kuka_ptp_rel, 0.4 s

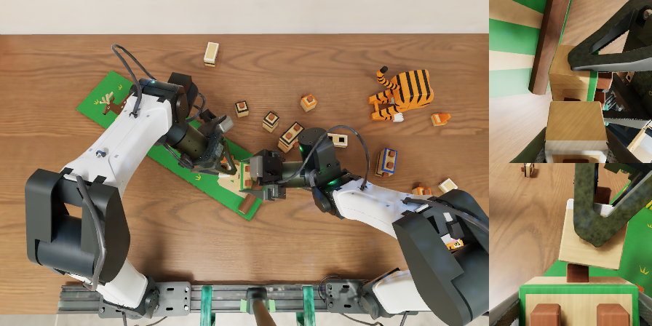R joints 29 98 35 27 -52 -41, 263 28 114, 9 92 -37, 98 -2 18, 63. L joints -15 106 79 -73 42 5, 266 68 148, -30 -61 -73, -14 -73 67, 31. Camera 65 33 784, 33 -1 -95, -1 -100 0

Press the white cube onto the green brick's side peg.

R: PTP_REL {A1 0.41, A2 -0.36, A3 1.04, A4 -0.60, A5 -0.62, A6 -0.13}
R: GRIP(22.7)
L: PTP_REL {A1 -0.21, A2 -0.09, A3 -0.61, A4 0.64, A5 -0.01, A6 -0.29}
L: GRIP(0.0)
